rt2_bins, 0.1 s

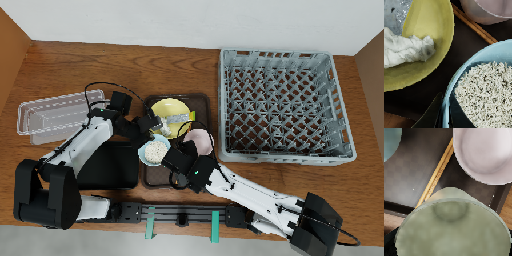R 155 -22 108, 24 9 -97, 35 -94 0, 71. L 271 133 88, 6 -50 -86, -87 -44 20, 6. Camera 35 -22 841, 35 0 -94, 4 -100 1

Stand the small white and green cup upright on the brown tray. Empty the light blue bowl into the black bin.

0 128 128 128 128 128 128 94 128 128 129 129 128 128 255
